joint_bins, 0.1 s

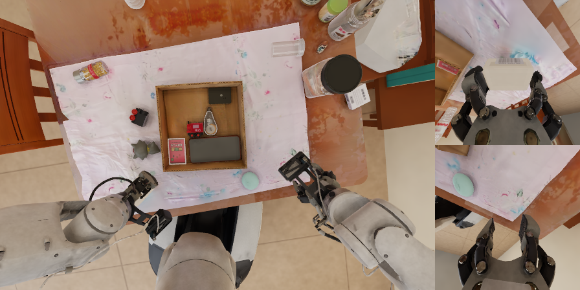R joints 4 -24 -20 -121 -14 6 63, 325 -223 111, 11 14 -98, 79 -61 0, 54. L joints -28 -46 68 -134 56 -16 -36, 188 232 69, -2 -3 -100, -84 54 0, 93. Camera 444 44 706, -13 -2 -99, 18 -98 0

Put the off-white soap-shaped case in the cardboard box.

128 132 128 128 128 128 128 113 126 132 127 126 128 124 126 111
